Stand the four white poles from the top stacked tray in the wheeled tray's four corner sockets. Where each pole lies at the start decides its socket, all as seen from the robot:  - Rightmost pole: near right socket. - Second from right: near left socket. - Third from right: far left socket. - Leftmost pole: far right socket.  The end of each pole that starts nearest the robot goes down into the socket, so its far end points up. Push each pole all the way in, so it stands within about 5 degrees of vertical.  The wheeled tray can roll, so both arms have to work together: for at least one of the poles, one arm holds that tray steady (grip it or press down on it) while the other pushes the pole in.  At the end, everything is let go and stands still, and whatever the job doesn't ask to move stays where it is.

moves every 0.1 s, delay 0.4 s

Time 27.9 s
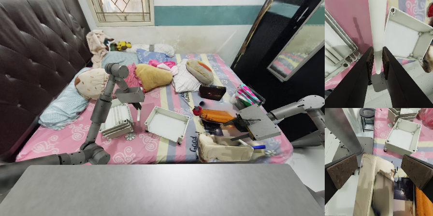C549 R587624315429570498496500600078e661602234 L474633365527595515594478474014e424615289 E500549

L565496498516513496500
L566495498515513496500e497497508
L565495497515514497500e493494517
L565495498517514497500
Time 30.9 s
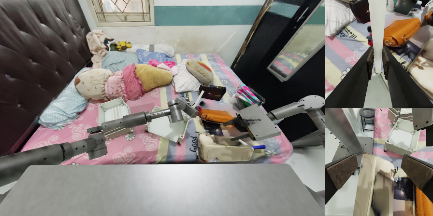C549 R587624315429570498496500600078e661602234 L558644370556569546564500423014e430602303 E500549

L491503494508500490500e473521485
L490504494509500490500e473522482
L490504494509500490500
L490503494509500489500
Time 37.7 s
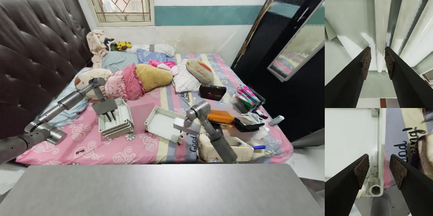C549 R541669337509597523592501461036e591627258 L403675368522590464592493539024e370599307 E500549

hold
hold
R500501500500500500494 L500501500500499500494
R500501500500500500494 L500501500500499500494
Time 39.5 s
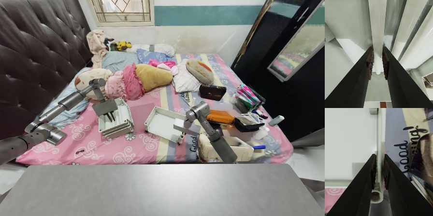C549 R541669337509597523592500461010e591627257 L403676368522590464592493539014e369599307 E500549

L499450500
L500442501
L505445502503502499500
L510451504505503499500
L521464506510506500500
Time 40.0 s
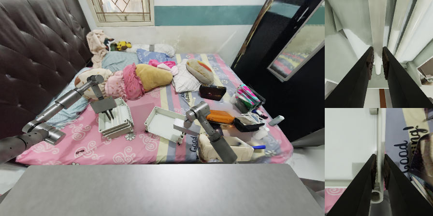C549 R541669337509597523592500461010e591627257 L404663367522590463592494539014e367598307 E500549

L531474509514508500500
L541484511518511500500
L547491512521513500500e516513496
L550493512522513499500e517514495
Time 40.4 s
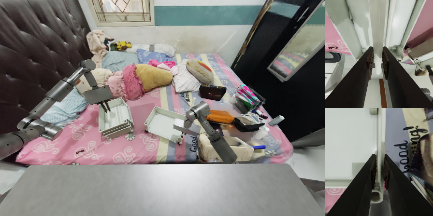C549 R541669337509597523592500461010e591627257 L408641369521593470593490534014e366595308 E500549

L551495512521513499500
L550494512521513500500
L549494512521513500500
L550494512521513500500
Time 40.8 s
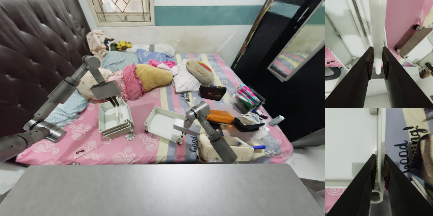C549 R541669337509597523592500461010e591627257 L427635374518598496598482513014e370598308 E500549

L550494512521513500500
L550493512522513500500
L550493512522513500500
L550493512521513500500e514510494
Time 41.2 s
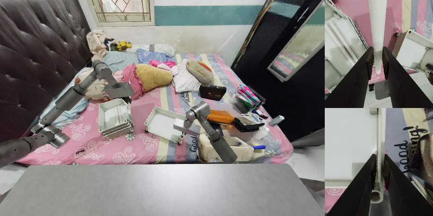C549 R541669337509597523592500461010e591627257 L449632380520595524598482488014e375602306 E500549

L550494511521513500500e514510493
L546498514518511499500
L541502515515510500500
L531510520509506500500
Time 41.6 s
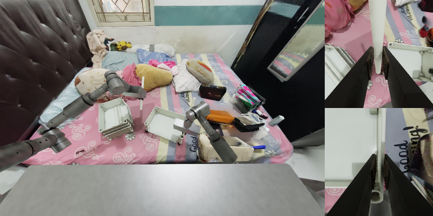C549 R541669337509597523592500461010e591627257 L470629386527583549593491464014e380604305 E500549

L523518523504502500500
L519522525
L517523526
L509513515
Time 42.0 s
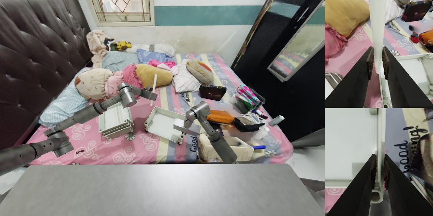C549 R541669337509597523592500461010e591627257 L488631393536570561587500450014e385606304 E500549

L503503503
hold
hold
hold
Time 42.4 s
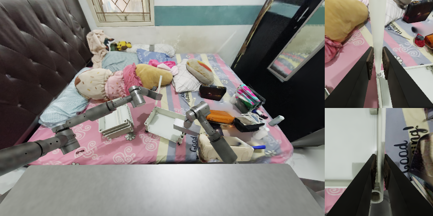C549 R541669337509597523592500461010e591627257 L494638403536569563587501450014e391605307 E500549

hold
L499503498
L497506495
L496508493
L495509492
L496509492
L496510492
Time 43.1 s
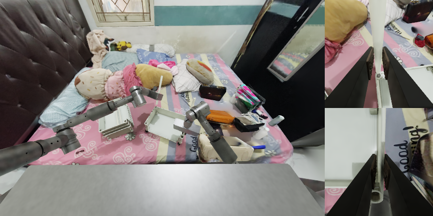C549 R541669337509597523592500461010e591627257 L494639402536569563586501450014e391605306 E500549

L498508496
L500506501
L502505503
L502505503
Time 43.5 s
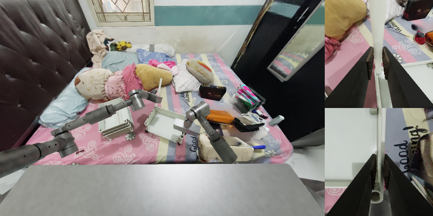C549 R541669337509597523592500461010e591627257 L493642398536569563586501450014e390607304 E500549

L501504501502500499500
L500504500503500498500
L497503495507500495500
L494502492512500493500
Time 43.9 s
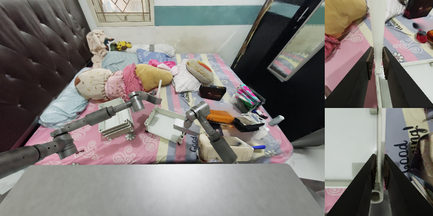C549 R541669337510597523592500461010e591627257 L492645399536569563586501450014e389608302 E500549

L491504490513500493500
L492504489512500493500
L492505489512500493500
L492504489513500492500
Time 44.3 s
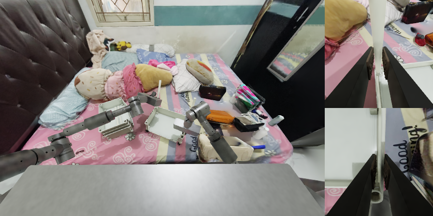C549 R541669337510597523591500459010e591627258 L492644398541558570586500450014e386612295 E500549

L494503493507500496500e504513467
L498504497
hold
hold
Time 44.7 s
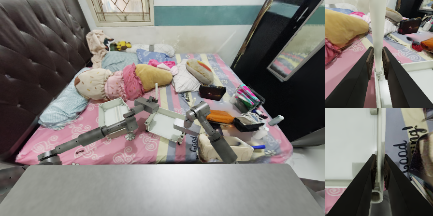C549 R541669337510597523592500460010e591627258 L490644394547538580586501449014e383619280 E500549

hold
hold
hold
L500505500
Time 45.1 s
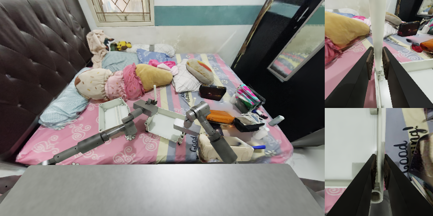C549 R541669337510597523592500461010e591627258 L489646393547537580586501449014e384622273 E500549

L500509500
L500512500
L500514500
L499508499
L500502499
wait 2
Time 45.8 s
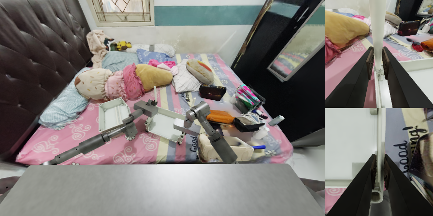C549 R541669337510597523592500460010e591627258 L489650393547537580586501449014e385622272 E500549

L500500500500500500507
hold
L499499499500500500514
L498499497500500500510
R500501500500500500514 L489495482
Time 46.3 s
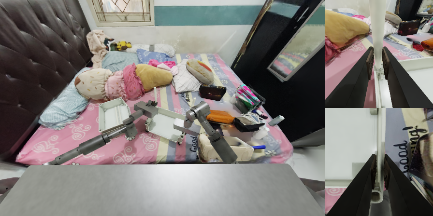C549 R541669337510597523592500460010e591627258 L489650393547537580586501449014e385622271 E500549

L481491468
R500501500500500500508 L477492468497499500500
L475495473494498500500
R499488498500500500505 L473497482487495501500
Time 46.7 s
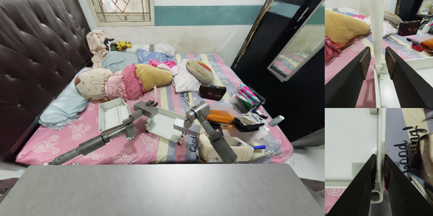C549 R541669337510597523592500460020e591627257 L487647388547536580586500449024e381622268 E500549

R498474495 L471498491482493501500
R498467494 L471498497479492501500
R498465494501498500500 L470498499478491501500
R500469495502492501500 L469496500478491501500e502495525
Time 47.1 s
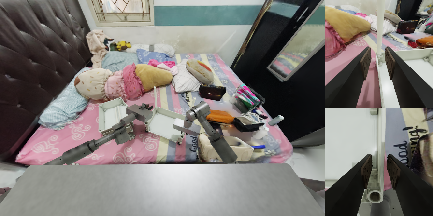C549 R541668337510597523592500461028e591627258 L476646378543546578588495454024e373621264 E500549

R504474495503488503500 L470497499477491500500e506495526
R508480496505484504507 L471496500478491500500
R510486497506479504507 L470496500478492501500
R512489496506477504507 L471495500478492500500
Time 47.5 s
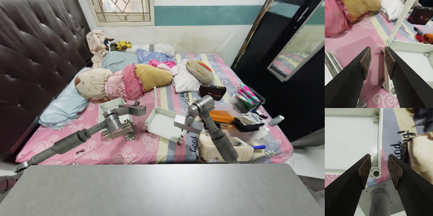C549 R540653334507597525594502466029e591627260 L463646376533570563594484469024e369617275 E500549

R513489496506477504505 L472495499478491501500
R513489496506477504506 L471495499478491501500
R514490497506477504505 L471495500478491500500
R514490496506476504506 L472495499478491501500
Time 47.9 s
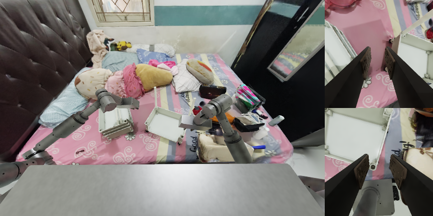C549 R544645332490594533600510501040e604627257 L449644375525590536597477491024e372612288 E500549

R513489495506476505505 L472495500478492501500
R513489496506477505506 L471496500478492500500
R513490496506477504505 L471495500478491501500
R514490496507477504506 L472495500478491501500e509481525
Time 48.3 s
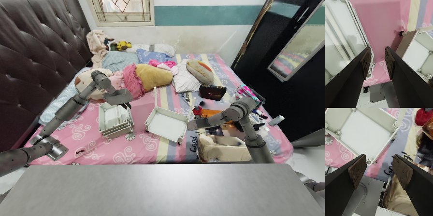C549 R548640331474590535593514534049e619625253 L437643374520597510597479510024e374607299 E500549

R513489495506476505505 L472497500478491501500
R513489495506476504506 L480509500484493500500
R513489496506477504505 L487518501490496500500
R512489495505476505506 L493531500495498500500
